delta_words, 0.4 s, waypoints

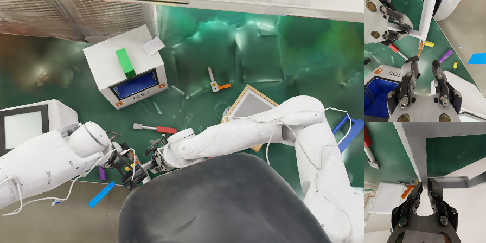R -97 974 54, -44 89 -10, 43 11 -90, 12. L -194 884 60, 16 98 -8, -73 6 -68, 32. Camera 1038, 0 98 21, 100 0 0

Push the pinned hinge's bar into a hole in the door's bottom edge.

R left 5 down 18 away 12 tipnear 6 cw 1 tipright 2 open 20 L left 18 down 4 near 11 ccw 18 tipright 3 open 1
